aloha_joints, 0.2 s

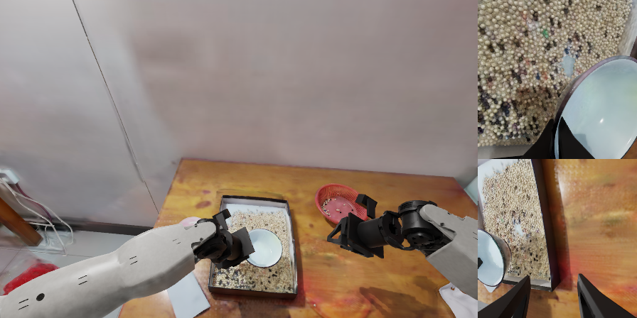R joints -12 -61 29 123 -139 -28 -59, 464 -202 161, 29 41 -86, -22 -85 -48, 41. L joints 38 48 -67 -117 134 8 -59, 465 37 95, 28 -39 -88, 23 -86 46, 4. Torso joints -305. Base. Camera 155 60 729, 74 -1 -67, -1 -100 1
[0.668, 0.836, -1.175, -2.034, 2.337, 0.138, -1.033, 0.04, -0.206, -1.071, 0.508, 2.141, -2.434, -0.495, -1.035, 0.45, -0.305, 0.000, 0.000, 0.000]

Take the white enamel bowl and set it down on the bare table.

[0.744, 0.783, -1.246, -2.018, 2.348, 0.073, -1.039, 0.00, -0.206, -1.071, 0.508, 2.141, -2.434, -0.495, -1.035, 0.45, -0.305, 0.000, 0.000, 0.000]
